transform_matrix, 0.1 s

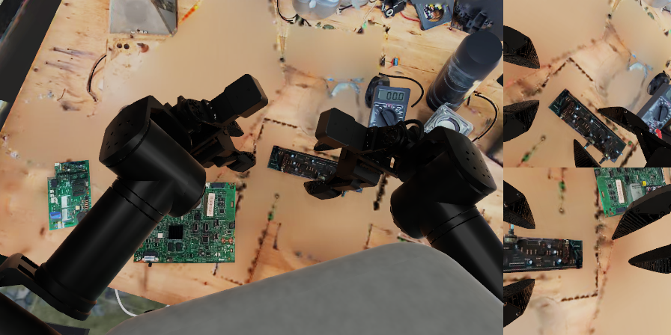R 414 -106 18, 17 49 -86, 95 -32 1, 67. L 446 17 61, 19 -43 -88, -92 -40 0, 43. Camera 149 16 964, 27 -1 -96, -3 -100 0
right matrix: 0.267 0.949 0.168 0.414 0.814 -0.315 0.489 -0.106 0.517 0.006 -0.856 0.018; gripper: 0.067
left matrix: 0.354 -0.917 0.186 0.446 -0.808 -0.400 -0.433 0.017 0.471 0.003 -0.882 0.061; gripper: 0.043

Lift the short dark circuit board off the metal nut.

right matrix: 0.273 0.947 0.172 0.415 0.811 -0.322 0.488 -0.106 0.517 0.006 -0.856 0.016; gripper: 0.026
left matrix: 0.353 -0.917 0.186 0.445 -0.808 -0.400 -0.433 0.017 0.471 0.002 -0.882 0.063; gripper: 0.042
